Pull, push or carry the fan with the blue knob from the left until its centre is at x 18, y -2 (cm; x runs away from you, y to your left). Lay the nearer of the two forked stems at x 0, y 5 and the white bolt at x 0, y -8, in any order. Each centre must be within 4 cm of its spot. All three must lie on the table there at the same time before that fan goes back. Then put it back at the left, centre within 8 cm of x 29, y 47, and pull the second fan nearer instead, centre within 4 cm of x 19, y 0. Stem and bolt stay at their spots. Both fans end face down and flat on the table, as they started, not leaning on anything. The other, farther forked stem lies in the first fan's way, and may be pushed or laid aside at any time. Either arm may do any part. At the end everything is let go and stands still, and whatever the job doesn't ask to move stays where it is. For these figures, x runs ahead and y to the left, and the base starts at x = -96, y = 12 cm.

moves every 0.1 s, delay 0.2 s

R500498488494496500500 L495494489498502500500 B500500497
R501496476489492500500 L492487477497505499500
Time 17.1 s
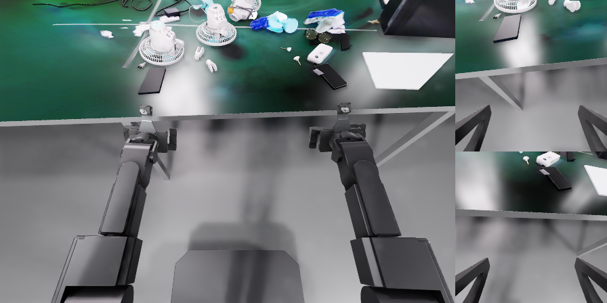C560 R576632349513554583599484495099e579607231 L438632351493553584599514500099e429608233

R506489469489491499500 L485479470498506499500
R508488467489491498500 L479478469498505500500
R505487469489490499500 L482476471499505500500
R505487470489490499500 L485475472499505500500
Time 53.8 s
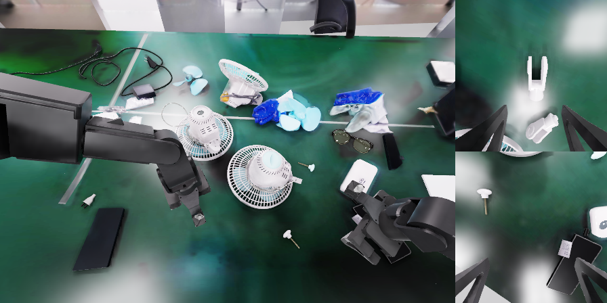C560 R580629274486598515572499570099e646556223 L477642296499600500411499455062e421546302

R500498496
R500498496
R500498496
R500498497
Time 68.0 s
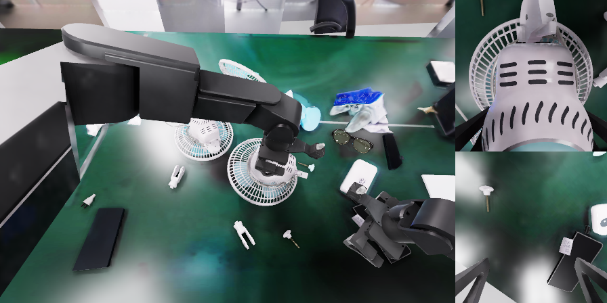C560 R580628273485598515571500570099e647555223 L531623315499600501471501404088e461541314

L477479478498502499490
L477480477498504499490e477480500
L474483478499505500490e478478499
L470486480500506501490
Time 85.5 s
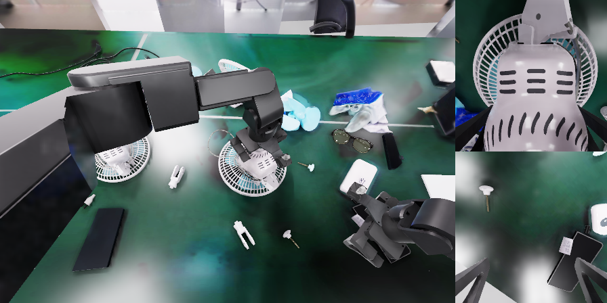C560 R580628273485598515571500570099e647555223 L525628323502600500415502447087e459552311

L503507502
L505508500
L506509497
L505511495e512497501
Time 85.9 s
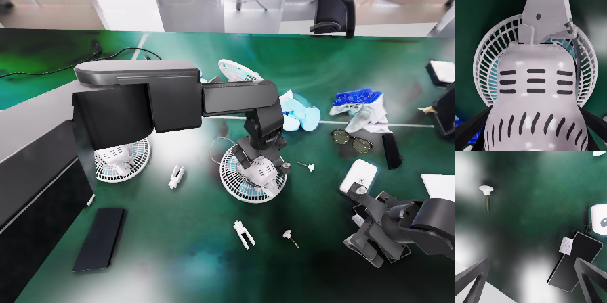C560 R580628273485598515571500570099e647555223 L525633321501600499414500448087e461551311

L505510494e511497501
L502506496501503503490
L504501499
L504501498
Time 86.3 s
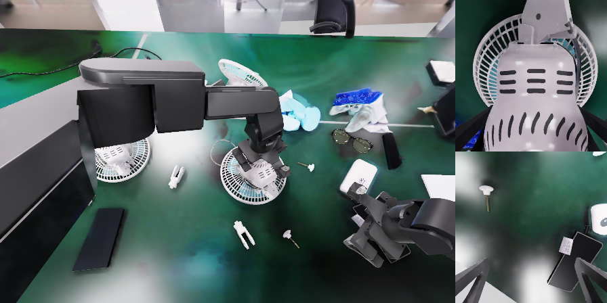C560 R580628273485598515571500570099e647555223 L525635320500600499414500449087e463550312

L505501498
L505501498
L504501498
L501501499
hold
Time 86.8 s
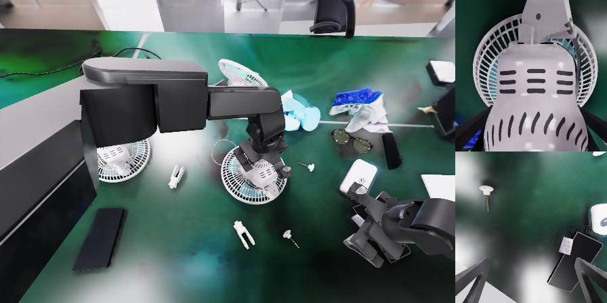C560 R580628273485598515571500570099e647555223 L526635320500600499414500450087e464550312

hold
L499501500500499500514
L500501500500499500513
L499501500500500500512
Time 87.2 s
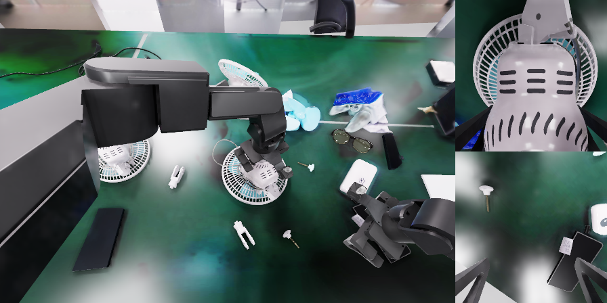C560 R580628273485598515571500570099e647555223 L526636320500600500413500450087e465550312

L499502498
L499503497
L499502498
L499502498
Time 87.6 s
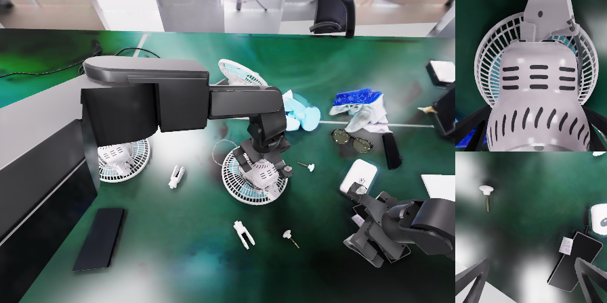C560 R580628273485598515571500570099e647555223 L526635320500600500414500450099e465549312

L499491499
L499480499
L501469500
L500461505
L495460506500495498500
L492462505498491496500e480470507
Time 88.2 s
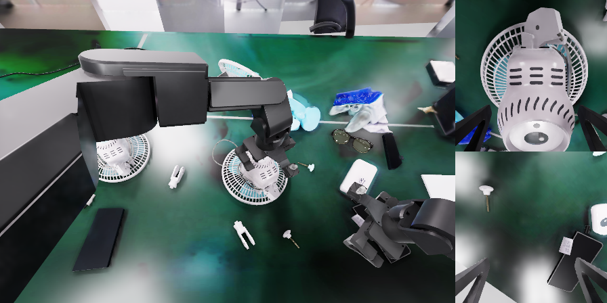C560 R580628273485598515571500570099e647555223 L528628318499600499413499450099e464546313

L484466506497490496500e473471505
L477467505497491497500
L470475503497491497500
L467478500496491497500
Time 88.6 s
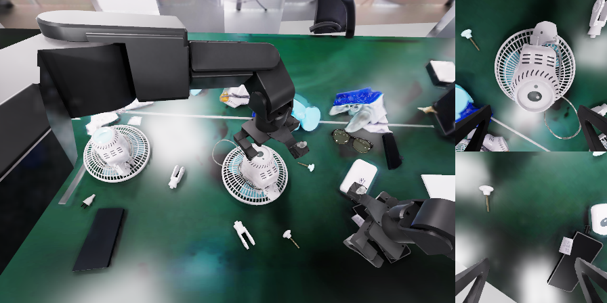C560 R580628273485598515571500570099e647555223 L526612319506600494420501440099e457536315

L466478500497490497500
L466478502497490497500
L465478500496491496500
L465479501497490496500
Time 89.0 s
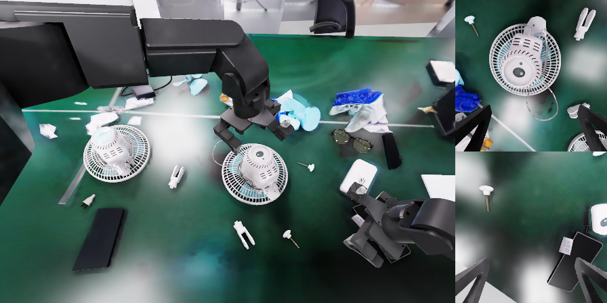C560 R580628273485598515571500570099e647555223 L516603320512599490430501429099e442529314

L466477500497490496500
L468476500497490496500
L480484501499494497500
L491493501
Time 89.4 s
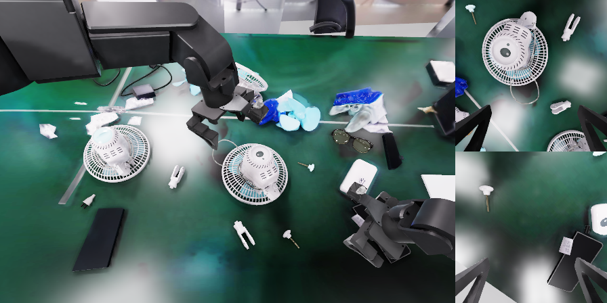C560 R580628273485598515571500570099e647555223 L503596319518597485440499420099e428524310

L500497499
L500498499
L500498499
L500498499
